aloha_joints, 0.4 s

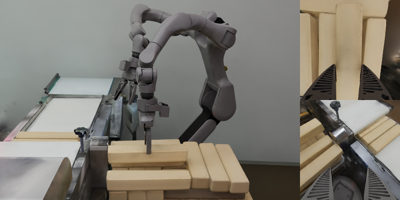R joints 43 -33 -117 -115 144 -25 -46, 524 39 255, 41 25 -87, 52 -85 0, 99. L joints -47 -1 -150 -72 30 -31 46, 520 424 162, 0 0 -100, 25 97 0, 75. Camera 977 1682 876, -33 -88 -34, -94 35 0
[-0.819, -0.011, -2.614, -1.261, 0.517, -0.541, 0.806, 0.63, 0.753, -0.570, -2.040, -2.007, 2.518, -0.439, -0.800, 0.83]

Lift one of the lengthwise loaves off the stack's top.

[-0.881, -0.064, -2.640, -1.368, 0.277, -0.678, 0.647, 0.59, 0.785, -0.554, -2.074, -2.008, 2.527, -0.420, -0.775, 0.82]
